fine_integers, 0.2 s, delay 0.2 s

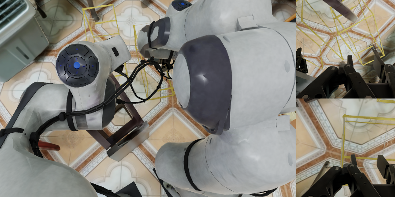R 438 -314 293, 4 11 -99, 96 -27 1, 39. L 446 -73 512, 52 -21 -83, 68 69 25, 39. Camera 66 -17 1058, 32 -19 -93, -52 -86 0
43846,-31358,29322,-24479,-18575,-1618,3948,44623,-7317,51242,10438,23175,341,3920

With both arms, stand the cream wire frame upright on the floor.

47990,-33137,29899,-24408,-18120,-2243,4022,46979,-12896,48029,12420,22166,372,4013
